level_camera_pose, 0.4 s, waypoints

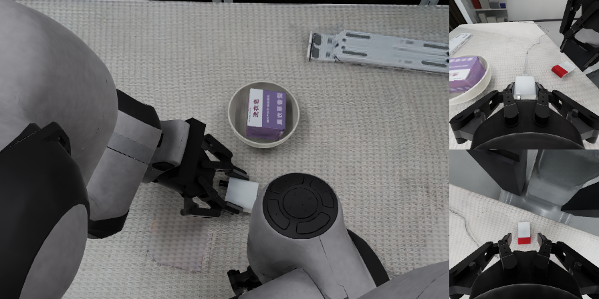R 72 796 126, 1 100 -5, -95 -1 -32, 60. L 18 830 271, 77 62 -15, -19 0 -98, 46. Camera 859, 0 92 38, 100 0 0
R518699282501600495405499468060 L504708318577562485481500402046

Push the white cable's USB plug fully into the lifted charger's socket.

R519699281501600496405500468060 L505708318577562485481500402006
